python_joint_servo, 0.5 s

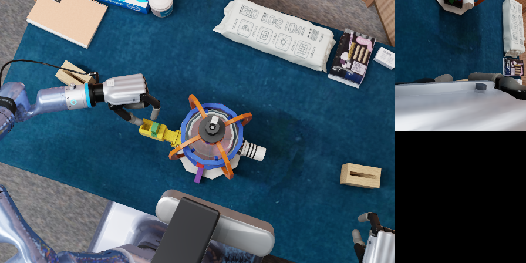R joints 19 -46 -22 -115 -85 105 6, 307 -385 284, 39 52 -76, 88 2 47, 21, tips -23 85 132, -28 125 132, -29 84 76, -47 87 73, -63 88 64. L joints -39 -69 -16 -61 135 69 -74, 377 174 232, -55 -66 -51, 65 -72 24, 21, tips 32 87 132, 37 128 130, 36 85 76, 53 87 71, 71 91 66. Camera 214 -22 1363, 16 6 -99, 35 -94 0
right.servo_j([0.330, -0.798, -0.383, -2.014, -1.483, 1.833, 0.112])
right.gripper.move(0.021)
right.move_thumb(-0.023, 0.085, 0.132)
right.move_index(-0.028, 0.125, 0.132)
right.move_middle(-0.029, 0.084, 0.076)
right.move_ring(-0.047, 0.087, 0.073)
right.move_little(-0.063, 0.088, 0.064)
left.servo_j([-0.685, -1.197, -0.277, -1.061, 2.363, 1.209, -1.296])
left.gripper.move(0.021)
left.move_thumb(0.032, 0.087, 0.132)
left.move_index(0.037, 0.128, 0.130)
left.move_middle(0.036, 0.085, 0.076)
left.move_ring(0.053, 0.087, 0.071)
left.move_little(0.071, 0.091, 0.066)

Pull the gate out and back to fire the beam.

right.gripper.move(0.026)
right.move_thumb(-0.023, 0.086, 0.132)
right.move_index(-0.028, 0.124, 0.131)
left.servo_j([-0.947, -1.265, -0.226, -0.691, 2.577, 1.454, -1.314])
left.gripper.move(0.028)
left.move_thumb(0.032, 0.088, 0.132)
